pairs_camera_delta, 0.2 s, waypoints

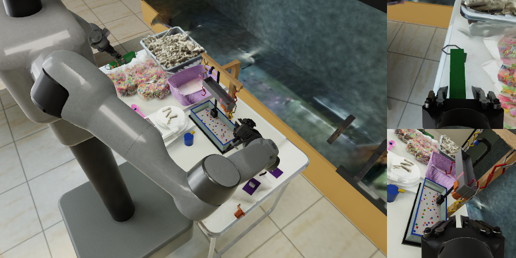R 183 -33 1124, -10 -35 93, 68 -71 -19, 13. L -436 -422 1679, 35 26 90, 72 53 -44, 55. Camera 1059, 0 -63 -77

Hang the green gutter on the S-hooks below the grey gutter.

R: position x=+0 y=+0 z=+0 grip=-1 | L: position x=+1 y=+0 z=+11 rotation rx=+0.1 ry=-0.4 rz=+0.1 grip=-3
